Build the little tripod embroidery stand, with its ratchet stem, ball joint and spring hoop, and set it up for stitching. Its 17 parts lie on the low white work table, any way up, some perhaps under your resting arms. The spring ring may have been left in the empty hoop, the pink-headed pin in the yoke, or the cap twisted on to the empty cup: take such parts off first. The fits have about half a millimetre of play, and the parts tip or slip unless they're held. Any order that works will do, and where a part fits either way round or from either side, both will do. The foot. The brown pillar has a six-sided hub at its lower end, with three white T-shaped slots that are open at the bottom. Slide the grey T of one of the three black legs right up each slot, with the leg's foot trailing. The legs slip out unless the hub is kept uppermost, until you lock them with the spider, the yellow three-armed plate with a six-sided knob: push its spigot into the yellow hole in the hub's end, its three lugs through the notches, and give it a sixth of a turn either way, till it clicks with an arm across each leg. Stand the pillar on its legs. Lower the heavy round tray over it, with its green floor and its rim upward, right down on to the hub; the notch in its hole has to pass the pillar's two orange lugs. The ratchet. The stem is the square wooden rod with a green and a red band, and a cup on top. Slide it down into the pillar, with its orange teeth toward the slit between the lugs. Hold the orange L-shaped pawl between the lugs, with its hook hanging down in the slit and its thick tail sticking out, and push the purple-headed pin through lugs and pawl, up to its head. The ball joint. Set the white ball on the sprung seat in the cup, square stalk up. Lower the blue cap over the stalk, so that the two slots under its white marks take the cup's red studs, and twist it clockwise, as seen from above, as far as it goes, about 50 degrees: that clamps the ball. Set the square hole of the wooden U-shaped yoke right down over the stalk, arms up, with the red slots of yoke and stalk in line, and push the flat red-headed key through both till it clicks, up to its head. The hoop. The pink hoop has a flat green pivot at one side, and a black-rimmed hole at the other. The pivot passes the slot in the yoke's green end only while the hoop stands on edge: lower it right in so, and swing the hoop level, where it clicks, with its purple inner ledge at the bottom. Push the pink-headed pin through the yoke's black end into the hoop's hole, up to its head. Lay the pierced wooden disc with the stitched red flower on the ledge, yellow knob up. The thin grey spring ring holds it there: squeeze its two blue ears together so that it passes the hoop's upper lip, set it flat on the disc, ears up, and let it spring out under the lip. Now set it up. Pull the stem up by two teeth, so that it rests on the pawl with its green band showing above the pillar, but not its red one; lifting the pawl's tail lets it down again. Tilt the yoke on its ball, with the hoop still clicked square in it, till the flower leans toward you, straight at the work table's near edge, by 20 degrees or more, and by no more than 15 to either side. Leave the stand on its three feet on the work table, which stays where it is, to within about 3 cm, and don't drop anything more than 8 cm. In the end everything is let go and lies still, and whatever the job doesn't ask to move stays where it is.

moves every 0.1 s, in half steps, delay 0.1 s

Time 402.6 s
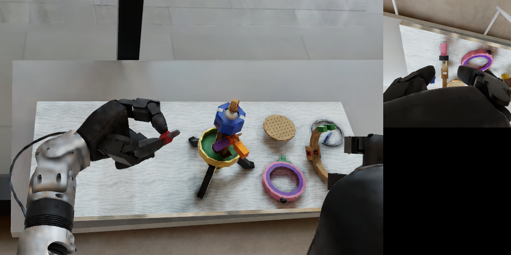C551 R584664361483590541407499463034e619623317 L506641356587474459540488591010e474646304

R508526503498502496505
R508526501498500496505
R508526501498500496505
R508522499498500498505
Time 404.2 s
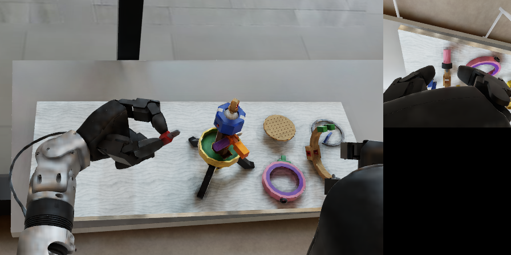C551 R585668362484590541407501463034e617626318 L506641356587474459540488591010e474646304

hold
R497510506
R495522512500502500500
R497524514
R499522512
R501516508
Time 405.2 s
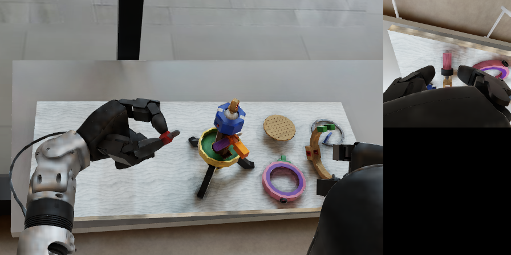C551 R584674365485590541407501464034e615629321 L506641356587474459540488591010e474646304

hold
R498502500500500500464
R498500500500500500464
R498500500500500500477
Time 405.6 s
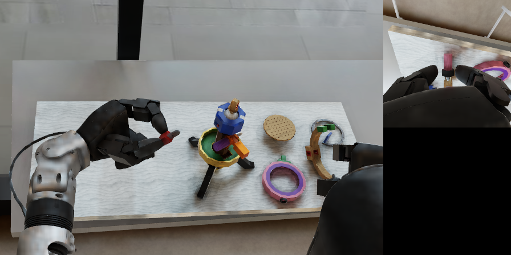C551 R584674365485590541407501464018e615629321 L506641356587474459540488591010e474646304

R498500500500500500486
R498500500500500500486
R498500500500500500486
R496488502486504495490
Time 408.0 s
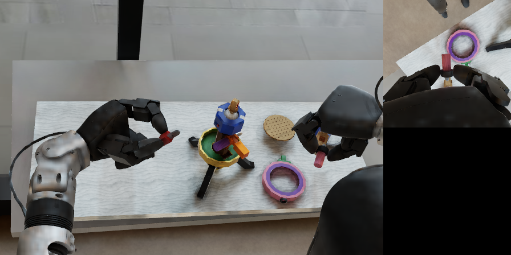C551 R572657369498600492408502539018e616620321 L506641356587474459540488591010e474646304

R497490506
R497492506
R500494504
R500496502
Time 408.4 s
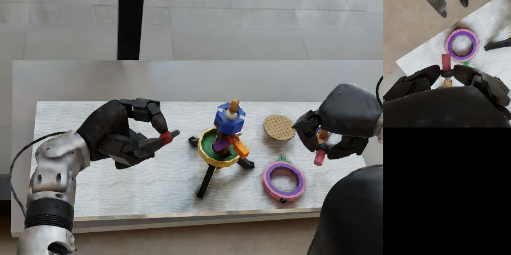C551 R572656369498600493408501540018e616620321 L506641356587474459540488591010e474646304

hold
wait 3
R494482499
R486462499498502500490
R467436493494504501490
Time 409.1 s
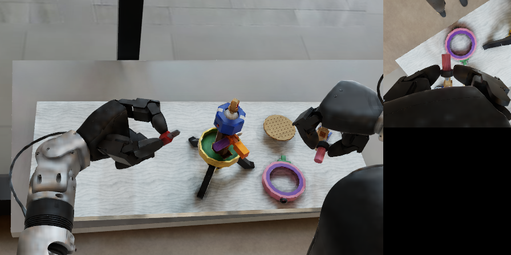C551 R571653370498600494408500540018e615619322 L506641356587474459540488591010e474646304

R451420489491506505490
R431414486489508507490
R419416483487510507490
R409424482486512505490
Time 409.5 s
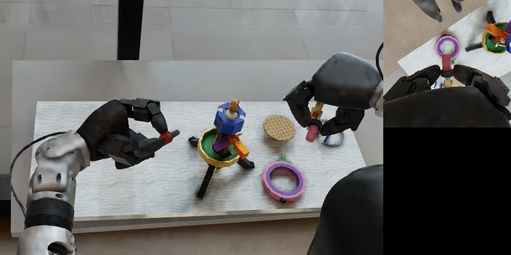C551 R560637368494599490409499542018e611614326 L506641356587474459540488591010e474646304

R407430483486512505490
R407434485486514505490
R409434490485516507490
R430446496486516505490
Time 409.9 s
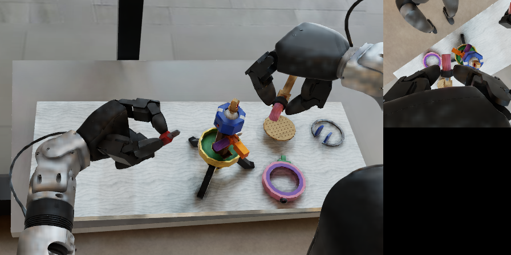C551 R541623364490598484411498546018e600607333 L506641356587474459540488591010e474646304

R450460499488516505490
R464466501490514503490
R462466501490512503490
R472482501492510503490
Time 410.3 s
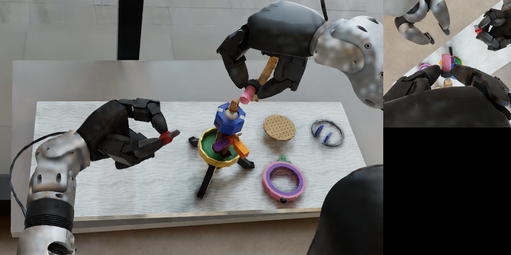C551 R531615362486596477414499551018e591602336 L506641356587474459540488591010e474646304

R482500504494510501490
R489510505496508502490
R488512503
R488512505
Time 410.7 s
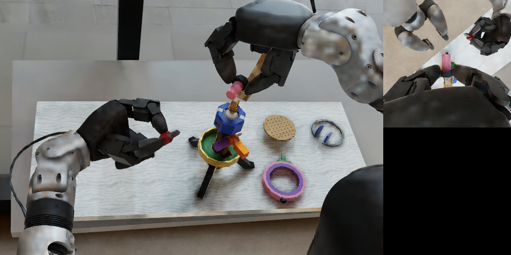C551 R528615362482595474416499554018e587601336 L506641356587474459540488591010e474646304

R488514503498504498490
R494512503
R499508506
R501506506
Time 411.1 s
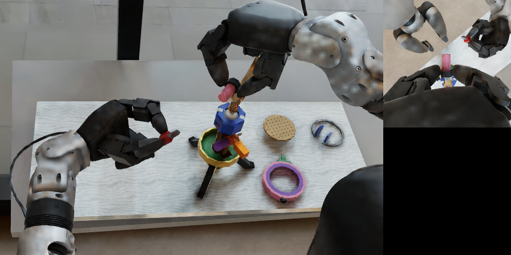C551 R526616362482595473416500554018e586601337 L506641356587474459540488591010e474646304

R501506506
R501506506
R501506506
R501504506
R502502504
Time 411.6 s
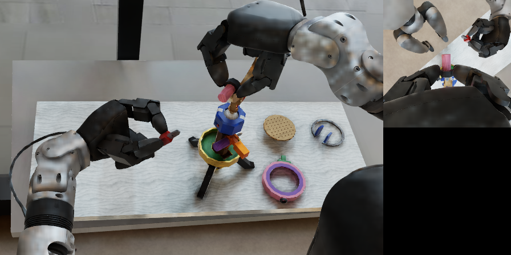C551 R526617362483595473416500555018e585601337 L506641356587474459540488591010e474646304

hold
hold
hold
hold
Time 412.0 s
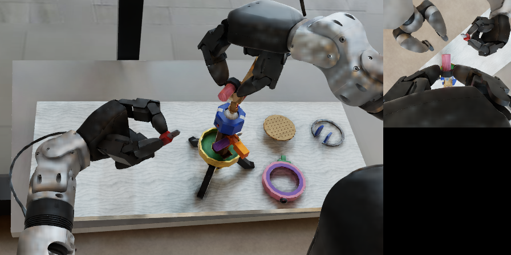C551 R526617363483595474417500555018e585602337 L506641356587474459540488591010e474646304

R498506500
R496512500500498498490
R496512500
R498506500
hold
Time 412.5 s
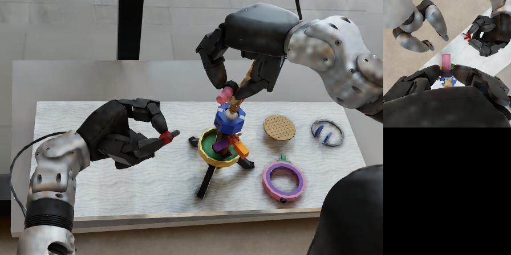C551 R526618363484595473416501555018e585602337 L506641356587474459540488591010e474646304

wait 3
R498498500
R498500500
R500504500
R500504500
R500506500
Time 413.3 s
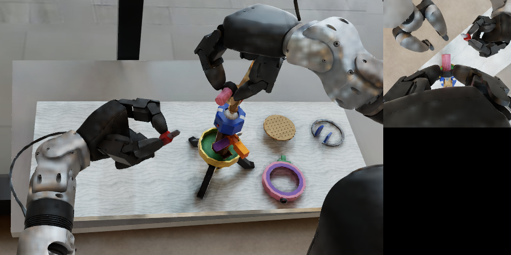C551 R526619362484595474416501554018e585603337 L506641356587474459540488591010e474646304

R502506500
R502508500
R500510500
R500512500
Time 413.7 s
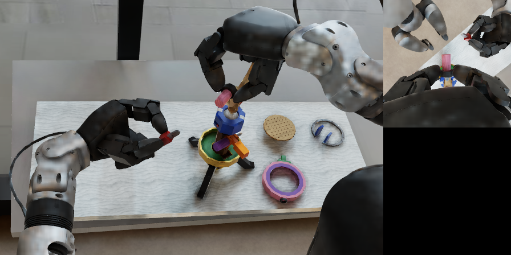C551 R526620362484595474416501554018e585603337 L506641356587474459540488591010e474646304

R500506500
hold
hold
hold
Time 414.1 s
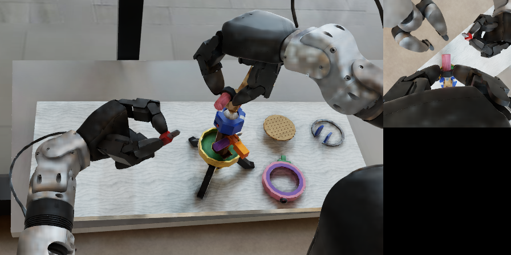C551 R526621362484595474416501554018e585604338 L506641356587474459540488591010e474646304

R500500500500500500515
R500500502500500500515
R500506502500500500512
R500510500500500500508
R500514500500500500507
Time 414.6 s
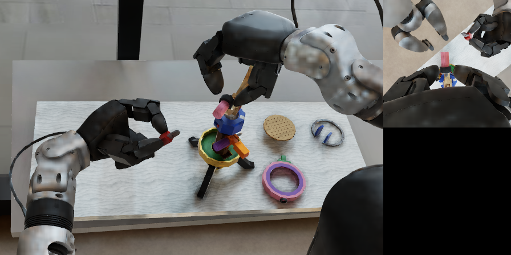C551 R526622363484595474416501555022e586604338 L506641356587474459540488591010e474646304

R498514498500500500506
R500508500500500500505
R500502500500500500505
R500500500500500500505
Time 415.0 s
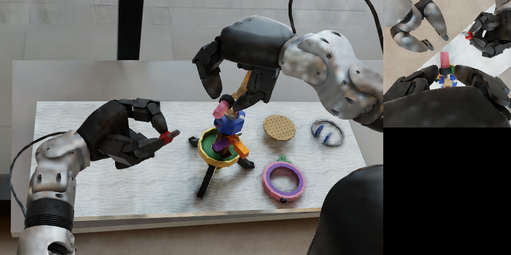C551 R526623362484595474416501555023e586605338 L506641356587474459540488591010e474646304

R500500500500500500505
R500500498502496500505
R502502496504492498505
R502502496502492498476
R500500498502496500476
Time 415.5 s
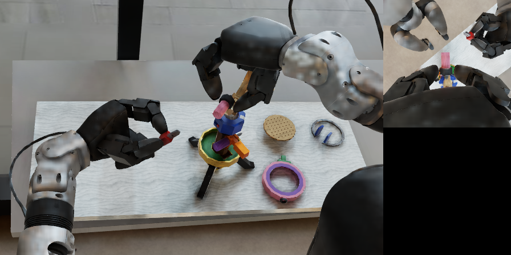C551 R526623362485596475415501552018e586605338 L506641356587474459540488591010e474646304

R500500500500498500486
R500500500500500500486
R500500500500500500486
hold
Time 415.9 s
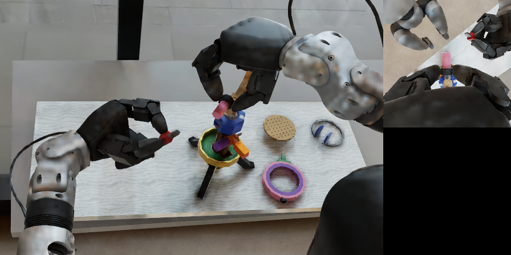C551 R526623362485596475414500551018e586605338 L506641356587474459540488591010e474646304

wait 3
L505488509503502508493
L510474519507502517493
L517480534509502531493
L520494542509502537493
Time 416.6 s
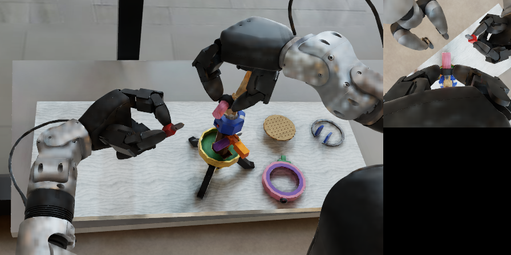C551 R526623362485596475414500552018e586605338 L507636359588483456542486590010e475643308

L518508548510502541493
L514516545510502543493
L512518543512502543493
L512518541512500543493
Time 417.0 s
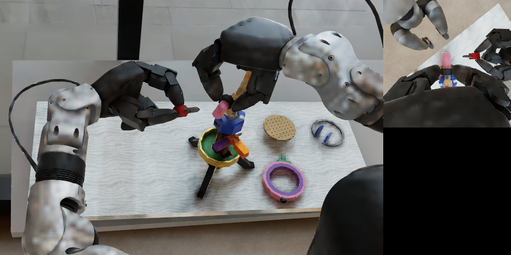C551 R526623362485596475414500552018e586605338 L510636367588509454546490588010e477637316

L510516541512500543493
L508516539514502543493
L507514537514502543493
L505514535514500543493
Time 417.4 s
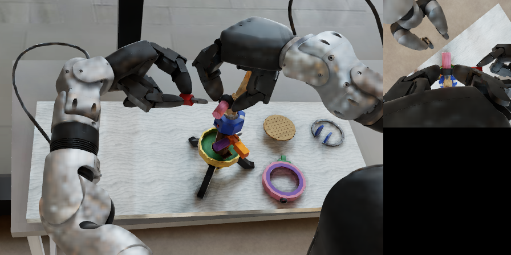C551 R526623362485596475414500552018e586605338 L512637374583534455550493587010e481630323

L503510532514498543493
L505506531516498544493
L507502529516498544493
L510498523516500542493
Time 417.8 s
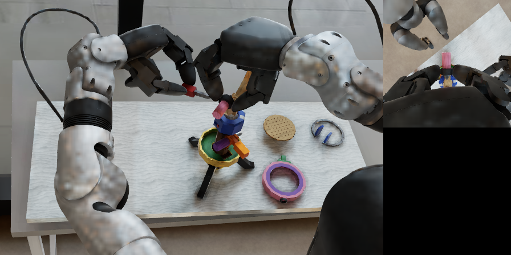C551 R526623362485596475414500552018e586605338 L513637379572557460550497586010e484625327

L509500515511500529493
L512502505506500519493
L516500499503500510493
L516498497503500508493
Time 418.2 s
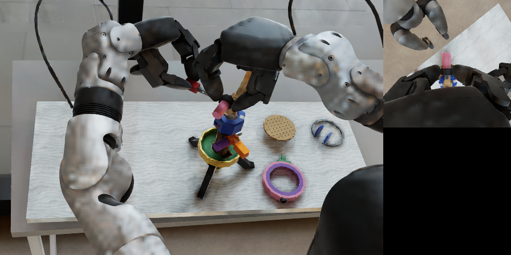C551 R526623362485596475414500552018e586605338 L515637380564568463551499586010e485623328

L514500497501498508493
L514500497503498508493
L514500497503498508493
L508500499501498506493
